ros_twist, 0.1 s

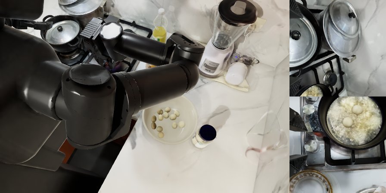R 318 15 146, 10 7 -99, -6 -100 -8, 45. L 373 342 252, 79 -19 -58, -25 -97 -2, 103. Camera -80 -374 870, 40 19 -90, 42 -91 -1

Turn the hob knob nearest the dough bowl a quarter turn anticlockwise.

right_twist: {linear: {x: 0.000, y: 0.000, z: 0.000}, angular: {x: 0.02, y: 0.03, z: 0.01}}
right_gripper: {position: 0.046}
left_twist: {linear: {x: 0.000, y: 0.000, z: 0.000}, angular: {x: 0.00, y: 0.00, z: 0.00}}
left_gripper: {position: 0.103}
